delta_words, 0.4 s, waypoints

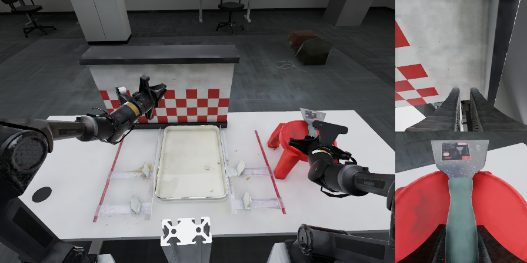R 377 467 433, 33 46 82, 93 0 -37, 27. L -123 348 566, 52 -1 85, 11 -99 -8, 9. Camera 637, 0 70 72, 100 1 0

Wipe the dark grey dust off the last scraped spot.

R left 1 down 17 away 2 ccw 1 close 27 L right 0 close 1
